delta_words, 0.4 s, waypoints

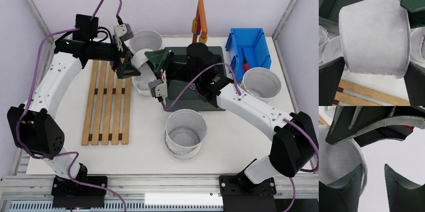R -45 615 511, -94 14 30, -10 -98 16, 30. L -92 665 530, 87 43 23, 30 -10 -95, 76. Camera 943, -1 88 48, 100 1 0

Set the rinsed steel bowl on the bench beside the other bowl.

R right 59 down 2 near 28 tipnear 3 cw 4 tipleft 4 open 1 L left 12 up 3 away 4 ccw 3 close 40
